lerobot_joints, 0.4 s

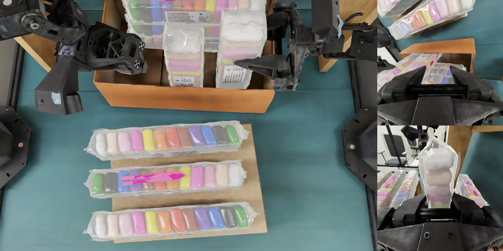R joints -38 -19 52 117 41 -135, 138 -101 246, 3 98 -18, 100 -2 7, 39. L joints 19 -11 16 -7 62 125, 105 104 238, 2 -40 -92, 25 89 -38, 63. Camera -157 -17 795, 27 1 -96, 1 -100 -1
{"right_j1.pos": -38.3, "right_j2.pos": -18.6, "right_j3.pos": 52.3, "right_j4.pos": 116.6, "right_j5.pos": 41.0, "right_j6.pos": -134.5, "right_grip.pos": 61, "left_j1.pos": 19.3, "left_j2.pos": -11.2, "left_j3.pos": 16.2, "left_j4.pos": -7.1, "left_j5.pos": 62.2, "left_j6.pos": 125.3, "left_grip.pos": 99}

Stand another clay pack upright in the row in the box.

{"right_j1.pos": -35.4, "right_j2.pos": -12.2, "right_j3.pos": 56.5, "right_j4.pos": 132.3, "right_j5.pos": 45.6, "right_j6.pos": -146.9, "right_grip.pos": 0, "left_j1.pos": 6.7, "left_j2.pos": -9.8, "left_j3.pos": 15.1, "left_j4.pos": -2.9, "left_j5.pos": 64.0, "left_j6.pos": 131.2, "left_grip.pos": 100}
